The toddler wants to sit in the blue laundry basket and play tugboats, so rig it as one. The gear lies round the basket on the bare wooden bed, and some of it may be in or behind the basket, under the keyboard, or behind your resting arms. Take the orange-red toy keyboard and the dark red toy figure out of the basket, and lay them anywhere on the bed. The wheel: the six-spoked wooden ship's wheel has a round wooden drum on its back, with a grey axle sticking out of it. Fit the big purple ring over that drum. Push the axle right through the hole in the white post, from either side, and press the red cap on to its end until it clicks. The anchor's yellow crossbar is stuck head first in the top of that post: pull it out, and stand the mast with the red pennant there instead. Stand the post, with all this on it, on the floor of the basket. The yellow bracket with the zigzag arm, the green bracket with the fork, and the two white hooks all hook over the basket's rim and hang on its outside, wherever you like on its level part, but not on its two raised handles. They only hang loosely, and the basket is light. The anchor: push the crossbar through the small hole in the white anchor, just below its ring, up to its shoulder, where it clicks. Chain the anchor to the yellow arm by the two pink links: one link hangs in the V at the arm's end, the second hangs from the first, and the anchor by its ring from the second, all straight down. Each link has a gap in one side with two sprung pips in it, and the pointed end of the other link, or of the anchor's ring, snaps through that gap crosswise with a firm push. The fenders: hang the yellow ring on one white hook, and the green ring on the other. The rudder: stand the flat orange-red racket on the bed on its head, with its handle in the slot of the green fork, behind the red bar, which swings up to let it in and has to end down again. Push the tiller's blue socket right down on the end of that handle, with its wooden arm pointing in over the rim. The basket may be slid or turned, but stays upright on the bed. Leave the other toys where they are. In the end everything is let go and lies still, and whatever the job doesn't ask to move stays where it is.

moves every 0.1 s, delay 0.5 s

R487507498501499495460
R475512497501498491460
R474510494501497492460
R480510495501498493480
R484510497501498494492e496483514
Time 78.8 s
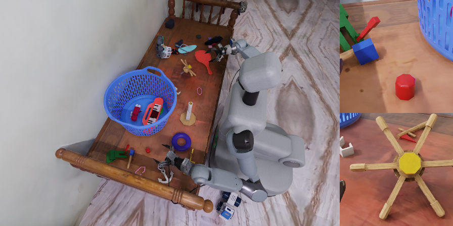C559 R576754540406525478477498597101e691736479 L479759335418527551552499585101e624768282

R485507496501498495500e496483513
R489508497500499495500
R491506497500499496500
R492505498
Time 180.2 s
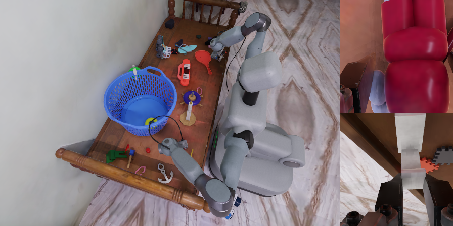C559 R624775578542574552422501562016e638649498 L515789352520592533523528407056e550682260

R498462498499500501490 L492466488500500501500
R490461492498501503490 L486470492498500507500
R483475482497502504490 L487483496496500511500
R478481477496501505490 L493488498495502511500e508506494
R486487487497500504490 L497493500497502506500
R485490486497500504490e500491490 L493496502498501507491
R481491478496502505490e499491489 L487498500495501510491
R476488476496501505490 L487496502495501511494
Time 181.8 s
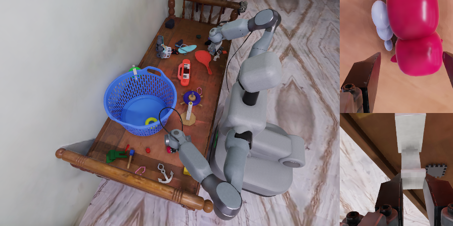C559 R606756557531587537425498567016e642639486 L500777347490598518515519403048e554679259

R484492484497501504490e499494493 L487499501496502506500
R485491485497501504490 L486499501496501507500
R480490478495502505490 L479498500495501510500
R475487477496501506490 L478497501495502510500
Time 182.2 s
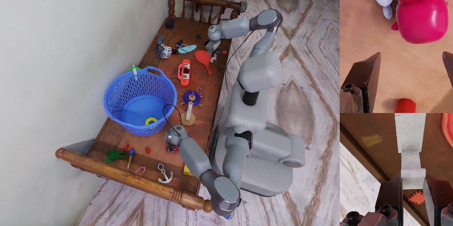C559 R598753549526591531427497568016e644638484 L493776347478597511512514402048e550674263

R484491486498501504490 L487499501497501506500
R484492485497501504490e496493492 L486499501496501506500
R480490478495501505490e495492491 L479498501495501509500
R476487478496501505490 L476497501494501510500
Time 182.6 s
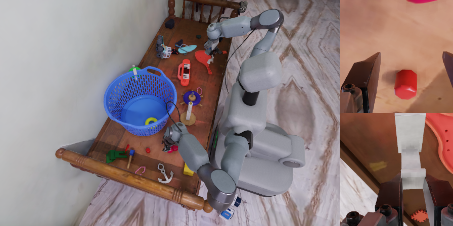C559 R590750540520595525429497570016e644636482 L485775347466594505510509401048e546670267

R485492486498501504490 L485499500496501506500
R484492485497501504490 L495500501
R479490478495502505490e495493491
R475488476495502506490e493491489
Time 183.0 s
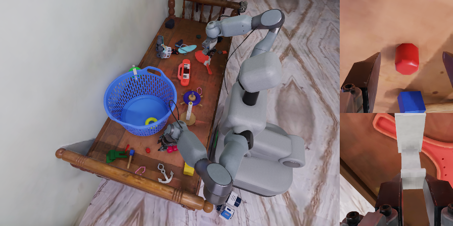C559 R582746532514597519430496571016e645635481 L477774347455589499509503400048e543666272

R485491487498501504490
R485492486498501504490
R479490479496501505490e496494492
R476489475495501506490e494493490
